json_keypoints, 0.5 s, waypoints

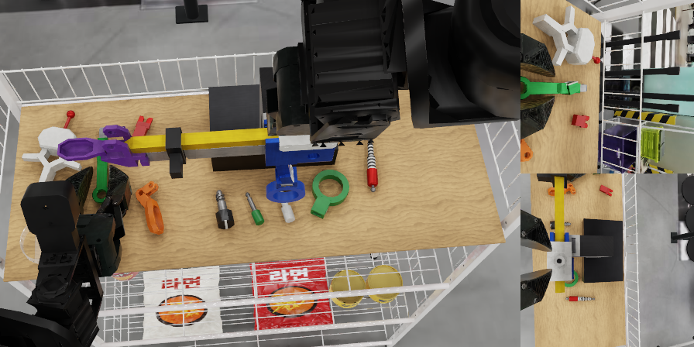R 528 -32 273, 36 -1 -93, -2 -100 1, 22. L 610 230 24, 89 -1 -45, 0 -100 2, 24. Camera 239 38 774, 43 -3 -90, -8 -100 0
{"right": {"points": [484.9, -30.5, 385.6, 528.1, -11.1, 273.3, 527.4, -52.7, 273.6]}, "left": {"points": [503.5, 230.9, 78.3, 610.5, 208.0, 24.2, 610.4, 251.9, 23.4]}}

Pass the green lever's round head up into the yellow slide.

{"right": {"points": [484.8, -30.4, 385.5, 528.0, -11.5, 273.3, 527.3, -52.1, 273.6]}, "left": {"points": [505.1, 230.6, 78.3, 612.1, 219.0, 24.1, 612.2, 239.0, 23.7]}}
